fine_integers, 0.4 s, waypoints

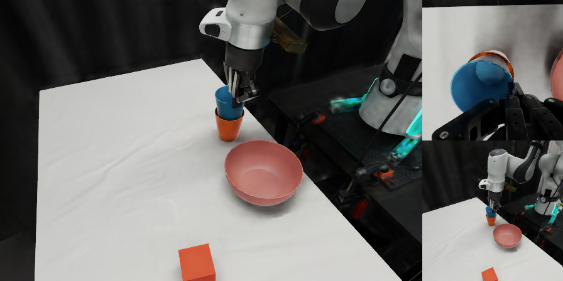R 403 -103 139, -2 -14 -99, -4 99 -13, 3. Camera 659 377 522, -27 -68 -68, -93 37 0
40250,-10340,13862,671,-31133,2108,311

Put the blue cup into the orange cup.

40255,-10260,10389,595,-31293,2044,0
